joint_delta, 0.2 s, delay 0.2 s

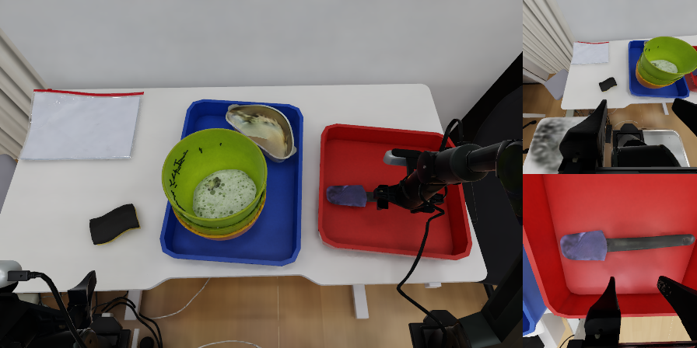R joints -1 116 -46 2 20 5, 302 -310 91, 8 -1 -100, -12 -99 0, 71. L joints 3 1 -29 0 73 3, 91 306 363, 71 3 -70, 0 -100 -3, 100. Camera 7 17 849, 45 -1 -89, -1 -100 0

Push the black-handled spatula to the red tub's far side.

R499561490504448491499
